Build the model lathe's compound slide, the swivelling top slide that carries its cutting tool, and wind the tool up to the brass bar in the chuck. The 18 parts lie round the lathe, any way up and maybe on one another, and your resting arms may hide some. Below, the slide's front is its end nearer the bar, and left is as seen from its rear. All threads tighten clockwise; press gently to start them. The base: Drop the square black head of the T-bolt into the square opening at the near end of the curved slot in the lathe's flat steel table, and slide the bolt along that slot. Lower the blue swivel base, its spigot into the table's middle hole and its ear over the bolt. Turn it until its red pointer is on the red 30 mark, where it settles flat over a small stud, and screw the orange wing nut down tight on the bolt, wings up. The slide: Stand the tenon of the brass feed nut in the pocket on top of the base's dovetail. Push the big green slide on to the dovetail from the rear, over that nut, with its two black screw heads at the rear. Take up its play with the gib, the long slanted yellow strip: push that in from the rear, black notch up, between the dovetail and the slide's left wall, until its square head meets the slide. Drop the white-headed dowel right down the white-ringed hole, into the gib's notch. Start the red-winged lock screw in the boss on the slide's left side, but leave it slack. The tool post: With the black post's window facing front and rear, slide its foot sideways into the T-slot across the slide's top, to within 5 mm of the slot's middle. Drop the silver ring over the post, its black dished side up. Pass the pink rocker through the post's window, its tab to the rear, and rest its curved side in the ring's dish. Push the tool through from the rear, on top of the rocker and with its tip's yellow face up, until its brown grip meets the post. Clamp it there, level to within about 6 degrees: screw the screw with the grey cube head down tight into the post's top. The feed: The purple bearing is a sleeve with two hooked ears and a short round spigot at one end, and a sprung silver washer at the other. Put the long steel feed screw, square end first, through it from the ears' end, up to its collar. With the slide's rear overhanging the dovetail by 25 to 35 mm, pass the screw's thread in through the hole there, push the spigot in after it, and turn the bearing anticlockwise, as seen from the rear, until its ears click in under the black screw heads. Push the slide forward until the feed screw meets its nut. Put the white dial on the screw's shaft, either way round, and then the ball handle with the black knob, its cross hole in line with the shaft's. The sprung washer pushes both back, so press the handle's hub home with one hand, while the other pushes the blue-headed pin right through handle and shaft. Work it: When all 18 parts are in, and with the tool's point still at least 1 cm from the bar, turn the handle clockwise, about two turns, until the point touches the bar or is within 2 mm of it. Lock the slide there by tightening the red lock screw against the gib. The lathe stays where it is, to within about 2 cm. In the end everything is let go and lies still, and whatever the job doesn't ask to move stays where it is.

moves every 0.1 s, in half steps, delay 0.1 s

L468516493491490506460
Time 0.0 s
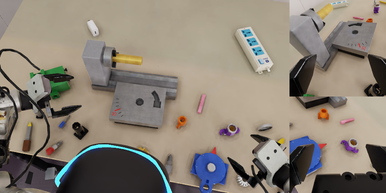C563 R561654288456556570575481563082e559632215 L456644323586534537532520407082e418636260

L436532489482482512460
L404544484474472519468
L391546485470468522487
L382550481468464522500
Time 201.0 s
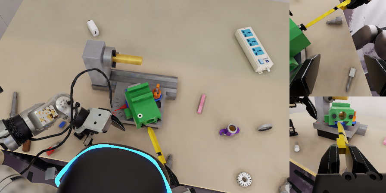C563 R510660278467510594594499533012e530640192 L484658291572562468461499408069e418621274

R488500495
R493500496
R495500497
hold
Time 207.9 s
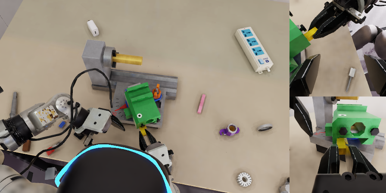C563 R498661302465510593594501535012e529654215 L484658291572562468460499408070e418621274

hold
hold
R500500502500500500514 L493510496512508518465
R500498500500500500510 L483520490523516538465
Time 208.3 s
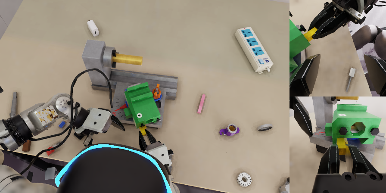C563 R498661302465510593594501535014e530654215 L484658291571562468460499408063e418620274

R512496474500500500505 L476528485533522554477
R523494451 L471534482535524560495
R550472468493504498540 L469536481538524563500
R567448498488510495540 L467538481538524563500
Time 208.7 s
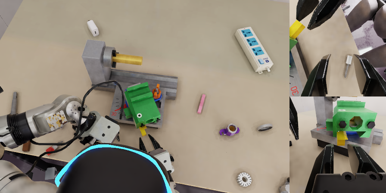C563 R500661297465512593594501535028e531652212 L481662288546585474447503415035e421616278

R577444523484512492536 L470534485534522558500
R572454526482512492517 L471530489531518550500
R547476517486508495506 L478520495518508531500
R526494506491506496500 L485512497508502515500
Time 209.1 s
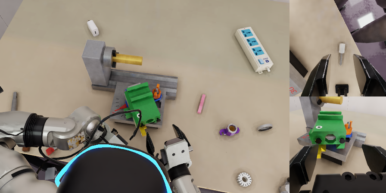C563 R511652301470520593595500530069e536652214 L476667286514598488435500424035e427615284

R512504499496504499500 L492504502503498505500
R508500500
R506498501
R506498501
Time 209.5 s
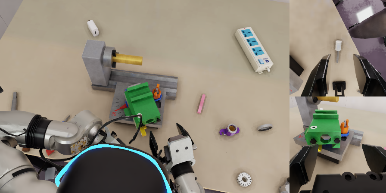C563 R513652301472523593596501529070e537652216 L475668285510599490435499424035e428615285

R506498501
R504500499
hold
hold
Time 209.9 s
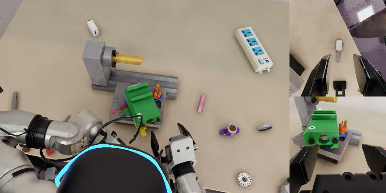C563 R513652301473523593596501528070e537652216 L475668286510599491435499424035e428615285

hold
hold
L504524501502506501500
L507546504505510505500
L507552504505510505500
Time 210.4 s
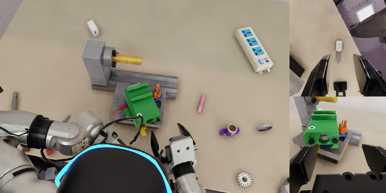C563 R513652301473523593596501528070e537652216 L475670286509599491433499426035e429616286

L502546501505504503500
L500540500
L501540498
L500526500
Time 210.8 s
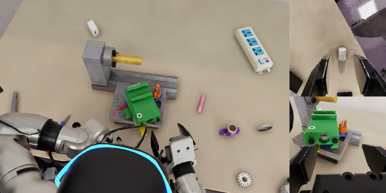C563 R513652301473523593596501528070e537652216 L476678286507600493431500428035e431620287

L500514498
L498504499500500500466
L500502498498500500466
L500502498498500500480
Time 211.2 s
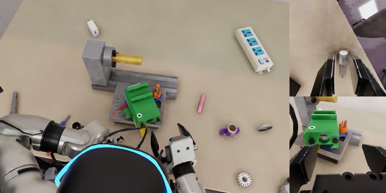C563 R513652301473523593596501528070e537652216 L476680286507600494431501428016e432622287

L498502499498500500490
L500502498498500500490
L500502498498500500490
hold
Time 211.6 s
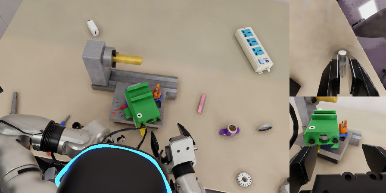C563 R513652301473523593596501528070e537652216 L476680286507600494431500428011e431621287

hold
L500484498
L500466498
L500454498
L501454496
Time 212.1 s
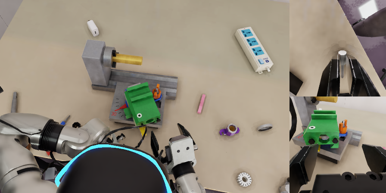C563 R513652301473523593596501528070e537652216 L476677286507600494431500428011e431620287

L501470496
L501484498
L500494500
L498496500
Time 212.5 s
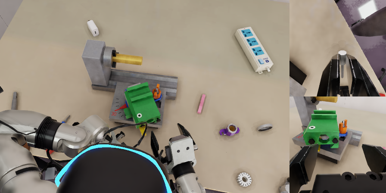C563 R513652301473523593596501528070e537652216 L476672286507600493431500428011e431618287

L500496500
L500496500
hold
hold
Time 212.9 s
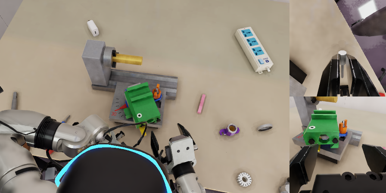C563 R513652301473523593596501528070e537652216 L476672286507600493431500428011e431618287

hold
hold
L511482512497488480490
L524462521492476459490
L534446529489468439490
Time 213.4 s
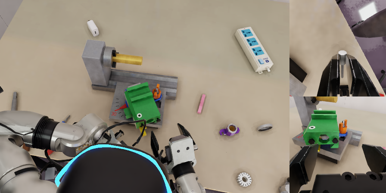C563 R513652301473523593596501528070e537652216 L477671287513599492434502425011e429617285

L545436534490466431490
L548430538491464428490
L551426539491464428490
L546426538491464428490
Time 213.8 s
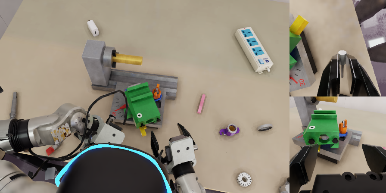C563 R513652301473523593596501528070e537652216 L482662291549587492457517411011e419618276

L544424539491462428490
L541424542491462428490
L539422542491462428490
L537424543491460428490
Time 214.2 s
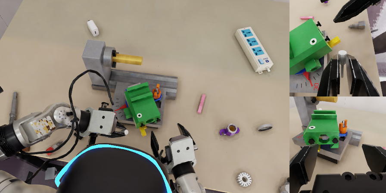C563 R513652301473523593596501528070e537652216 L490650297580559502486522403011e416620270

L534424541489460429490
L532426540489460429490
L528428541488460431490e522574480
L522456534490468443490e528572481
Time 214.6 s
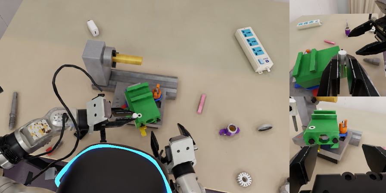C563 R513652301473523593596501528070e537652216 L496638304595522520518514403011e416629266

L514482525494474456490
L504500516497484478490
L501506506498492492490
hold
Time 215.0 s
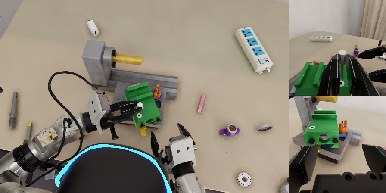C563 R513652301473523593596501528070e537652216 L499634309594500533533503406011e421638263

hold
hold
hold
L498508499
L498514499
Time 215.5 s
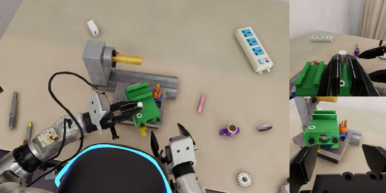C563 R513652301473523593596501528070e537652216 L499634309594500534534503406011e421639263

L496516501
L498514500
L498510500
L500504498
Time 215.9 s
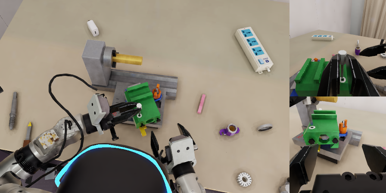C563 R513652301473523593596501528070e537652216 L498636309594500535534503406011e421639262

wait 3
L501502498
L501504496498500500490
L501506498
L500506498
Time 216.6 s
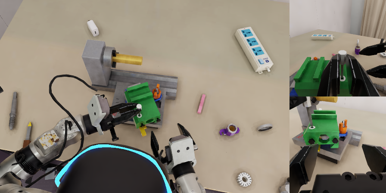C563 R513652301473523593596501528070e537652216 L498637309594500534534503406011e421640262

L500508500
L500508502
L500512502
L500516500
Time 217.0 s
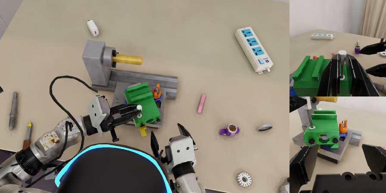C563 R513652301473523593596501528070e537652216 L498638309594500535535503406011e421640262

L498512500
L500508500
hold
hold
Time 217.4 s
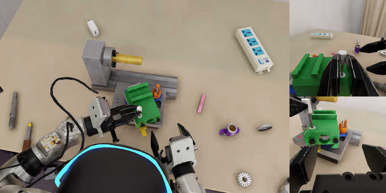C563 R513652301473523593596501528070e537652216 L498640309594500535535503406011e421641261

hold
hold
L500510500
L500518500
L500524500
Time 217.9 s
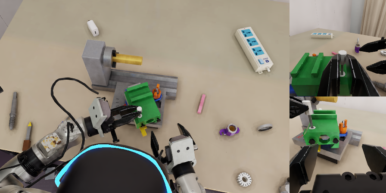C563 R513652301473523593596501528070e537652216 L498641309594500535535503406011e422641261

L500522500500498500490
L500516500
L500514500
L500516500
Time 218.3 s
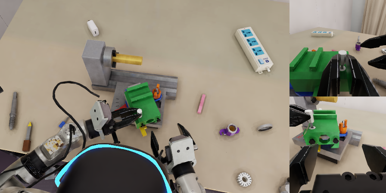C563 R513652301473523593596501528070e537652216 L498644309594500535535502407011e423643260

L500512500
L500512500
L500512500
L500510500
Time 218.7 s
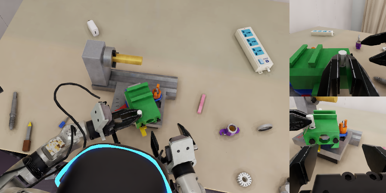C563 R513652301473523593596501528070e537652216 L498646309594500535535503407011e423643259

L500506500
hold
hold
hold
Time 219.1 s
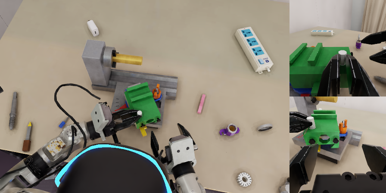C563 R513652301473523593596501528070e537652216 L498647309594500535535503406011e424644259

L500502500500500500514
L500502498500500500510
L500502498500500500507
hold
hold
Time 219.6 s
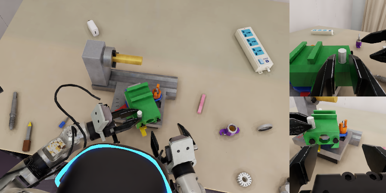C563 R513652301473523593596501528070e537652216 L498647309593501536535502407021e423644259

hold
L484476494
L468454487500498500500
L436460472495492505526
L415474461490486509526
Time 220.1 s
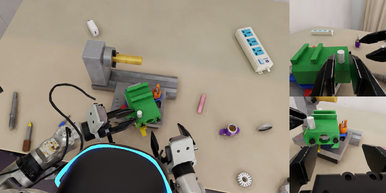C563 R513652301473523593596501528070e537652216 L493644306593504536536503407031e418638254

L394498453487478513515
L387504457489472515500
L380522471488466519500
L379532486488462526500
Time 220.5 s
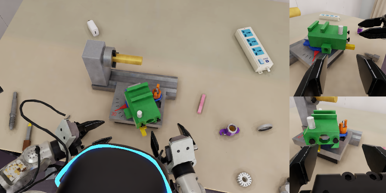C563 R513652301473523593596501528070e537652216 L475649297586519547549497413045e411625241

L383552507483458531500
L384572524478454536500
L411578542477456534500
L431580547476460530500
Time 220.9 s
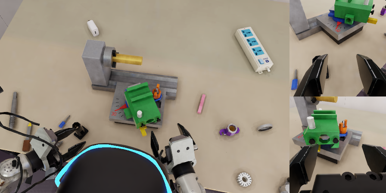C563 R513652301473523593596501528070e537652216 L454660299564541564570500429045e410617234

L462556530482476519500
L475536508486486510500
L487518497492494502500
L489508498496496501500
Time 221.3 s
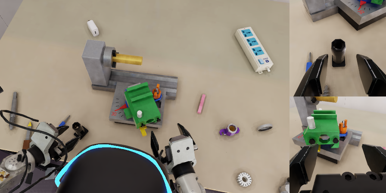C563 R513652301473523593596501528070e537652216 L450666303555550567576502436045e409618236

L492506500
L492504500
L494504501
L496504501
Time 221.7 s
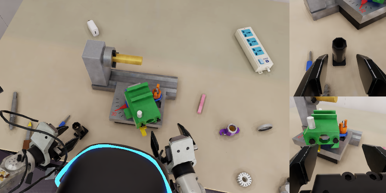C563 R513652301473523593596501528070e537652216 L450666303555550567577501436045e409618236

L498502499
hold
hold
hold
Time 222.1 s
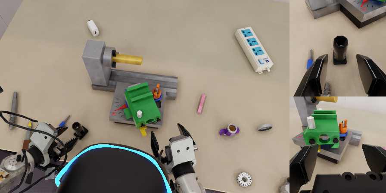C563 R513652301473523593596501528070e537652216 L449667303554551567577501437045e409619237

hold
L513512520501498498500
L526526539503496495500
L528536539
L520542522494496501500
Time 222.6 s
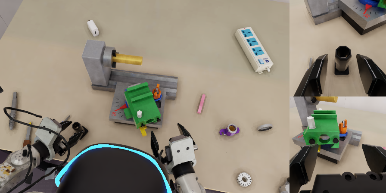C563 R513652301473523593596501528070e537652216 L452667308555547570579501438045e410623239

L516536515495498505500
L517530519
L511522512
L503514503
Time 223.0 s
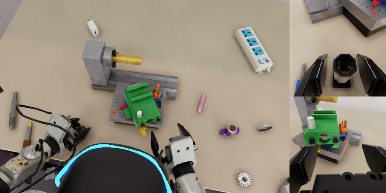C563 R513652301473523593596501528070e537652216 L456672312553548570580499440045e412629243

L500508498499502502460
L502502500500502502460
L502502500502502501469
L502500500502502501477
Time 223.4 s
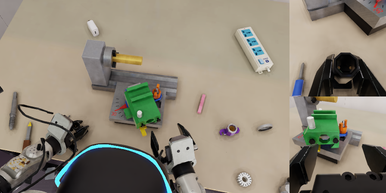C563 R513652301473523593596501528070e537652216 L455674312553549569580500440024e412630244

L502500500500502502477
L502500500500502500477
hold
hold
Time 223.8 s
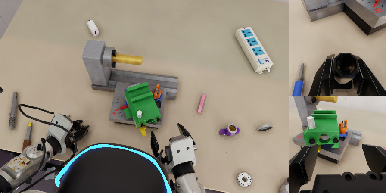C563 R513652301473523593596501528070e537652216 L456674312553549569579500439024e412630244

L500482500
L500466500
L500452502
L503448505
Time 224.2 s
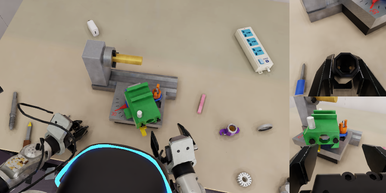C563 R513652301473523593596501528070e537652216 L456671312553550568578501438024e411628244

L503464503
L503478503
L501490504
L499494502
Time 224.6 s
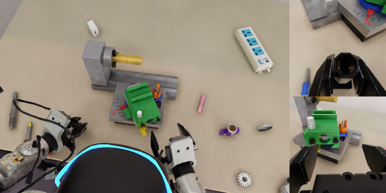C563 R513652301473523593596501528070e537652216 L456666312553549569579501438024e410624244

L499496502
L499494502
L500496502
hold
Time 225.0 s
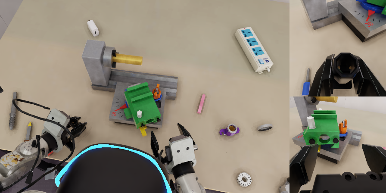C563 R513652301473523593596501528070e537652216 L456666312553549569579501438024e410624244

hold
hold
R469488491513488503500 L533474511500516500490
R438476480525476509500 L564452520500534502490
R424470475531472511500 L594434525499550502490
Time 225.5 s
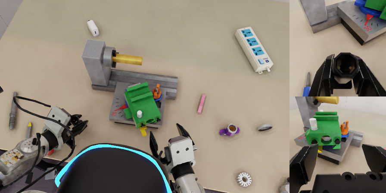C563 R511651300469519593595502531070e536652215 L459662314557548567576502435024e410623248

R426468474531472511500 L604434522493554504490
R453478484522482507500 L602438521491556504490
R475490491511492504500 L593448519487554507490
R493498498 L572476516487536507490
